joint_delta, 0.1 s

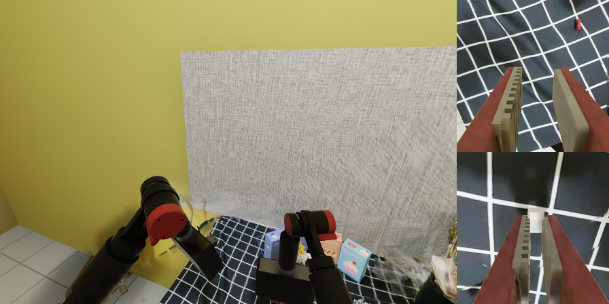R joints 143 -116 -82 -62 -24 116 20, 475 -139 37, -1 0 -100, -24 -97 1, 6. L joints -132 -111 137 -97 -19 118 -16, 490 55 181, 24 -25 -94, -73 -68 0, 17. Torso joints 480. Base. Camera 95 1 663, 92 0 -38, 0 -100 0

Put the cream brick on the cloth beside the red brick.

R502488487514508493515494 L500500500500500500500498 B500500501
